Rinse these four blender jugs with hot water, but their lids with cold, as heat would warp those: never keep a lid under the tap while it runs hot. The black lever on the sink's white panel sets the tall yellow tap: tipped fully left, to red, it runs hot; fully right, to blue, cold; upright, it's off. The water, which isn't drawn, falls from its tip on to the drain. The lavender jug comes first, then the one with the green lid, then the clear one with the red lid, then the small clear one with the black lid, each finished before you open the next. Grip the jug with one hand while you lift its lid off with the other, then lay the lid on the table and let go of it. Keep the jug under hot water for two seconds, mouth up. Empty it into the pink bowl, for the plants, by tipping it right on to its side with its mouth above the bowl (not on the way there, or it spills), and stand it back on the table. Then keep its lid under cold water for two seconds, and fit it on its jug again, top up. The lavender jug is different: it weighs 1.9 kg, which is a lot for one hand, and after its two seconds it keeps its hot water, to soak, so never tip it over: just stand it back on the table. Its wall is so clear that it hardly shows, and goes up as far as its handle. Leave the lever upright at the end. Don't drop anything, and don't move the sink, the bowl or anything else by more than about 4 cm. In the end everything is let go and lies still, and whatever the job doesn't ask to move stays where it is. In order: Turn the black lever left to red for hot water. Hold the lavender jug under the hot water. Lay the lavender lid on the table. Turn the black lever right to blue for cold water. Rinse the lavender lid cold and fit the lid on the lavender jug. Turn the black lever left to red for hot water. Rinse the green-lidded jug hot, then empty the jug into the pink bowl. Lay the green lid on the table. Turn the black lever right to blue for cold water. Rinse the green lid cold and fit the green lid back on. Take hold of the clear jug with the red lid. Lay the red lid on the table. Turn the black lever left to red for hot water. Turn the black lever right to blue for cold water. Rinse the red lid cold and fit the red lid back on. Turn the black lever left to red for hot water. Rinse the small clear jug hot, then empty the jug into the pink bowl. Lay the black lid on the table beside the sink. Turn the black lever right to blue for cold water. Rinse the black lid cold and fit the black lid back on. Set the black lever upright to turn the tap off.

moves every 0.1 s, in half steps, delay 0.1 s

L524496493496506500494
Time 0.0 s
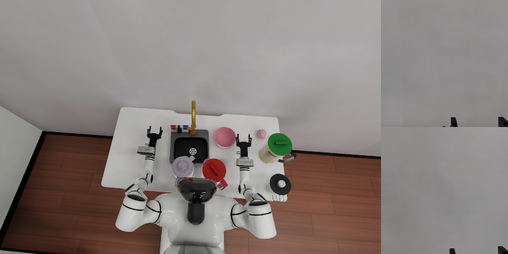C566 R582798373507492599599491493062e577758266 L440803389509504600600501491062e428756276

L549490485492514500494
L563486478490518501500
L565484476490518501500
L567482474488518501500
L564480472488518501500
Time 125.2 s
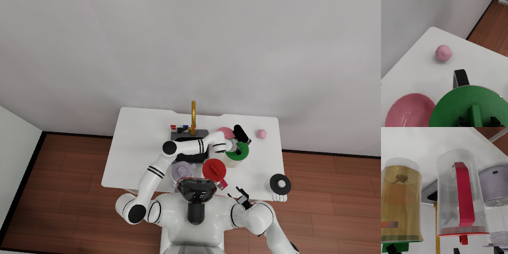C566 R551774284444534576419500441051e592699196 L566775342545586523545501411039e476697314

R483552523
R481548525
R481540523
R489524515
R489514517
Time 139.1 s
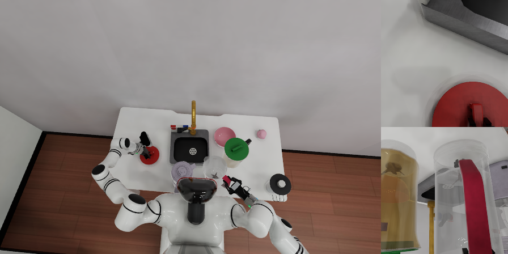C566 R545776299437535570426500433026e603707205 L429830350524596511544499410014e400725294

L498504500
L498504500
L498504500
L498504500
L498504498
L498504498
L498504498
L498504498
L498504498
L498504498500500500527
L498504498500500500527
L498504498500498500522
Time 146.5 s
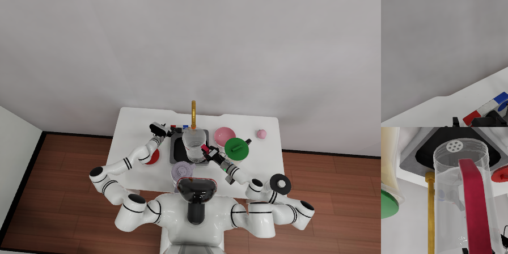C566 R516765340436535569426499432026e616731256 L464789381528563573587517453056e398725291

R495500510 L498494498
R498500506 Le502510492
Le502512492
hold
hold
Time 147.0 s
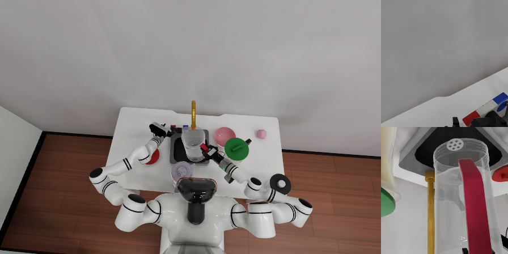C566 R515765341436535569426499433026e615731258 L464788381527563573587517453056e398726290

hold
hold
hold
hold
hold
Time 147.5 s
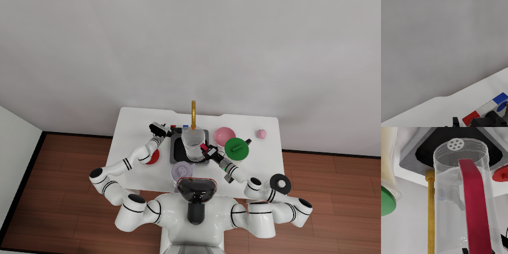C566 R515765341436535569426499433026e615731258 L464788381527563573587517453056e398726290

hold
hold
hold
hold
hold
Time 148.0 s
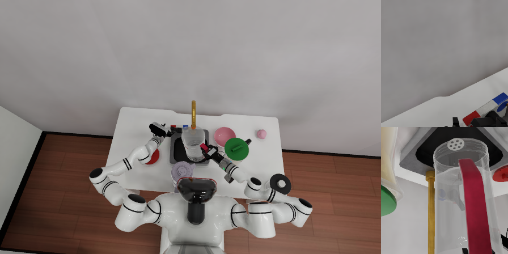C566 R515765341436535569426499433026e615731258 L464788381527563573587517453056e398726290

hold
hold
hold
hold
hold
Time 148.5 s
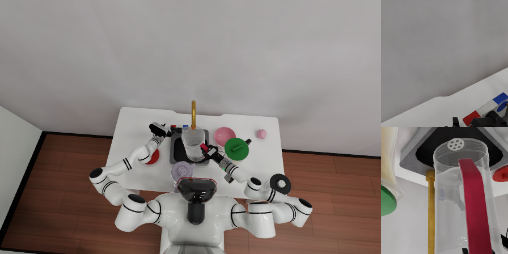C566 R515765341437535569426499433026e615731258 L464788381527563573587517453056e398726290

hold
hold
hold
hold
hold
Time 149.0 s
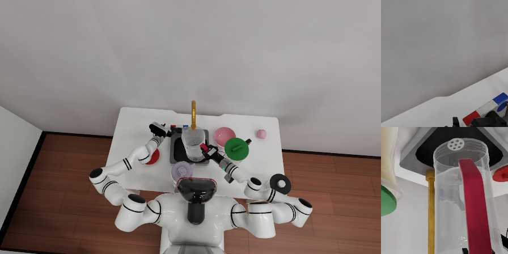C566 R515765341437535569426499433026e615731258 L464788381527563573587517453056e398726290

hold
R521484515500504500490
R540468532500506500490
R544462536
R540460534502506500490
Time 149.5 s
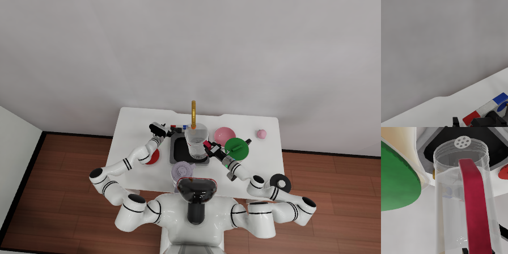C566 R522761346439535571424499435026e618725260 L464788381527563573587517453056e398726290

R542458536502508500490
R542458538502508498490 Le503514490
R538456540500510498490 Le503516490
R535452544500512500490
R533454544502512500490
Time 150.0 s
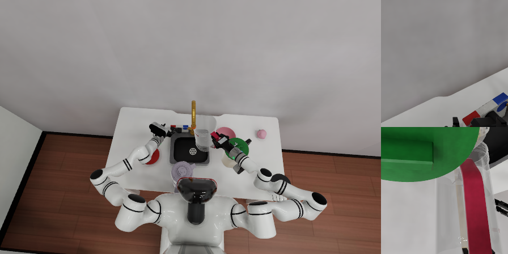C566 R531751356445535576419499442026e621714264 L464788381527563573587516453056e398727289

R527454549502512500490
R525454555502514498490
R523454553502514498490
R519456551500516498490 Le503514490
R515454555500518498490 Le503516490
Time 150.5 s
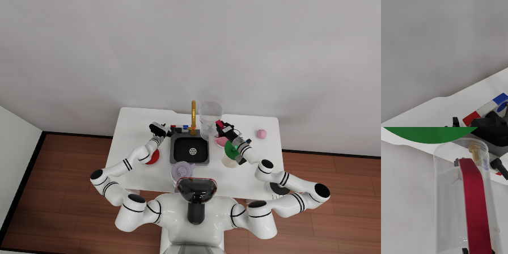C566 R537740368455535582412499452026e620706274 L464788381527563573586517453056e398728289

R511450557502520500490
R509452560502524500490
R507458556502530500490
R505460554502534498490
R505474544502536498490e421500591
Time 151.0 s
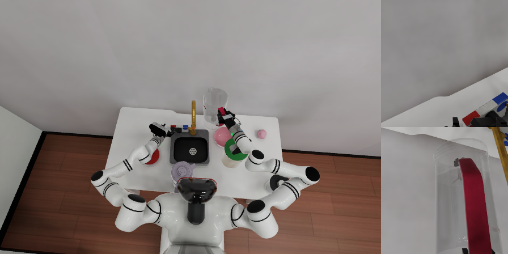C566 R538729382475535590404499474026e609704292 L464788381527563573587517453056e399729288

R506484536502538498490
R507500524500540498490
R509504518502540498490 Le504512492
R508520508502540498490 Le506514492
R510528499502540498490
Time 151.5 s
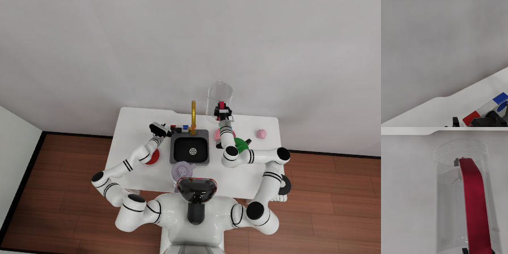C566 R539730387507535594400498508026e585707309 L464788381527563573587516453056e399730287

R509538489500540496490
R511542481500540496490
R513548475500540498490
R514552471502540496490
R514552465502538496490
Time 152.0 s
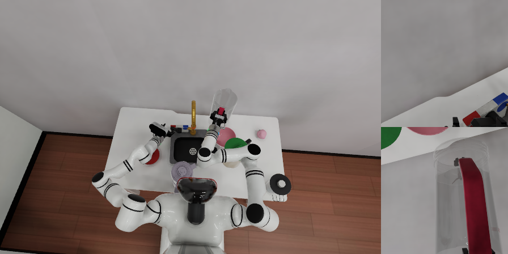C566 R540742382538535585409498541026e561715313 L464788381527563573587517453056e399731287

R514552461500536496490
R513548455500536496490
R513546451502534496490 Le504512492
R511540447502534498490 Le506512492
R509534443500532498490
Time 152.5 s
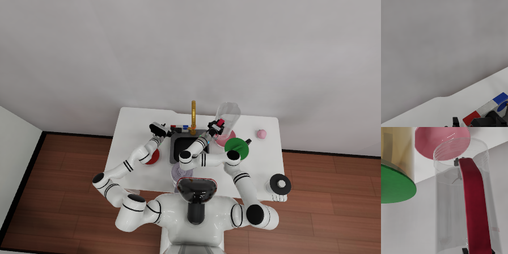C566 R541756370561536571425499566026e543721309 L464788381527563573587517453056e400732286

R501508456498524506490
R494486470497516516490
R489468485496508528490
R488462493494504534490e531400546
R492454498494500530490 L490514493502506492460
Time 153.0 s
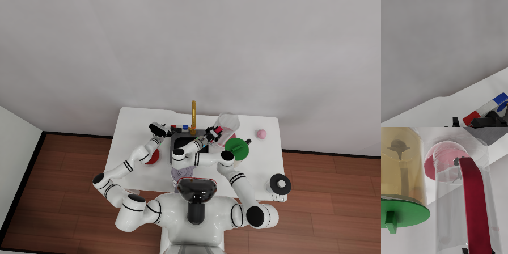C566 R537755363560552561434488575026e539716309 L464788381527563573587517453056e398732285

R494462498494500532490 L479526487503512482460
R496474498492502537490 L465542482505512478463
R500478500492502537490 L465544482509514475482
R506488500492502537490 L473554484511512475494
R512494501492502537490e577476512 L477556491515510477500
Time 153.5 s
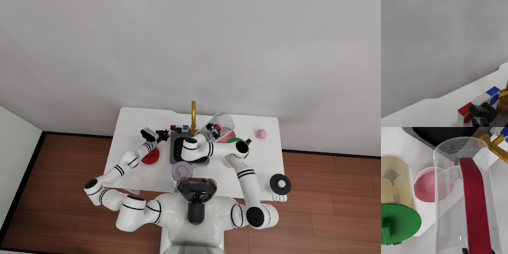C566 R534749362537574556441472576026e554704315 L459798377549549572582502443005e395730280

R518500503492502539490e589478507 L503548510509506485500
R522502505492502537490 L520534529504502494500
R524512505492502537490 L532518538
R524518505492502539490 L528520534
R526524504492502539490e603518474 L517510521
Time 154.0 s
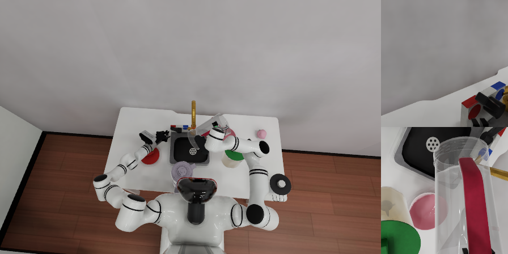C566 R538752363512585551452460578026e573706313 L462806383552544573581500442005e399733285

R528530506492502539490e602524464 L508502508
R530534506492502539490 L514486499501502510500
R530540506492502539490 L528474498501502520500
R530546506492502539490 L540458502501500524500
R532550506492504539490 L540460500500498528500
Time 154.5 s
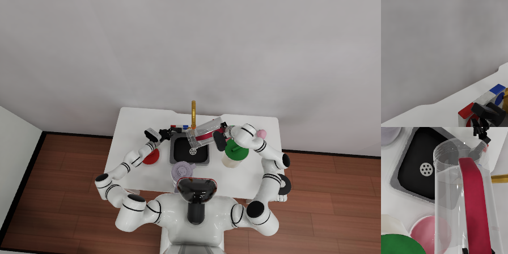C566 R544762364482588544466452581026e594716303 L466803384546551573580511441005e402736285

R535554508490504541490 L550458499500500530500
R533554508490504541490 L550462499502500532500
R533544508490504541490 L554472501502502534500e565542522
R530530506490504539490 L556478501502502532500e572534532
R518514505494506526490 L542486500499500518500
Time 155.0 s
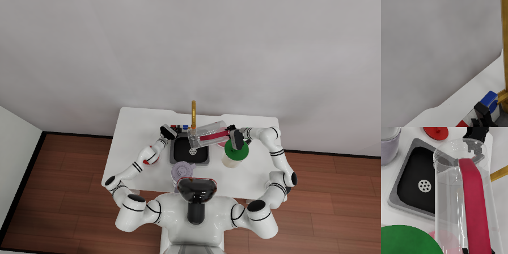C566 R553774366455581538482450585026e603728290 L477796384529562573573535441005e412744286

R514502505495504522490 L534496500501502514500
R510496503495500522490 L530504500501500514500
R516496505495502520490 L534506498501502512500
R508494502497502514490 L522504499500502508500
R504494500498502508490 L516504499500500508500
